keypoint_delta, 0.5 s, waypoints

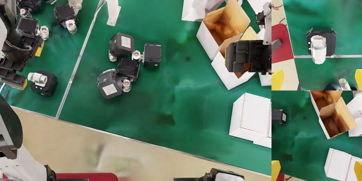R 276 535 290, 0 86 50, 100 -1 2, 91. L -288 711 342, 1 100 -2, 26 2 96, 90. Camera 864, 2 93 36, 100 -2 0

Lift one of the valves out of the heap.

R500500500504500500495500500 L602449489618468470487522562
